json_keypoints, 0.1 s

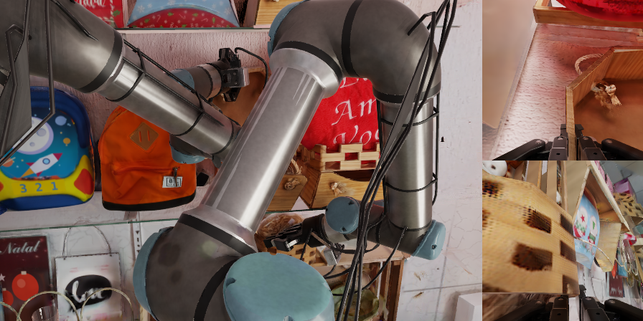R 590 -363 -101, 54 72 -44, -79 61 1, 12. L 711 -304 332, 82 -57 3, -3 -10 -99, 10. Camera -362 -128 432, 94 -15 -30, -16 -99 0
{"right": {"points": [525.4, -448.7, -48.6, 603.0, -372.2, -101.3, 577.7, -352.9, -100.9]}, "left": {"points": [612.7, -234.7, 328.0, 710.4, -305.0, 316.8, 711.3, -302.1, 346.5]}}

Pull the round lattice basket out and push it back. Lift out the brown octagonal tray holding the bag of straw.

{"right": {"points": [465.8, -451.4, -38.5, 539.1, -371.8, -91.3, 522.9, -359.4, -91.1]}, "left": {"points": [603.2, -216.6, 327.6, 700.4, -287.2, 336.4, 700.3, -282.0, 355.7]}}
